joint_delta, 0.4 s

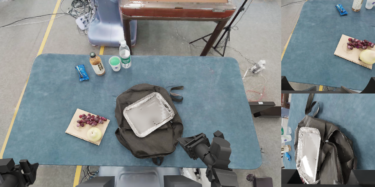R joints -10 58 42 -35 -22 56, 263 -198 142, 63 27 -73, -60 -42 -68, 27. L joints 61 63 72 -67 36 49, 174 417 237, 72 9 -69, 6 -100 -7, 50. Camera 206 -7 878, 38 -1 -92, -2 -100 0

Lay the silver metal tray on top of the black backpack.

R439474545447433455499 L500500500500500500499
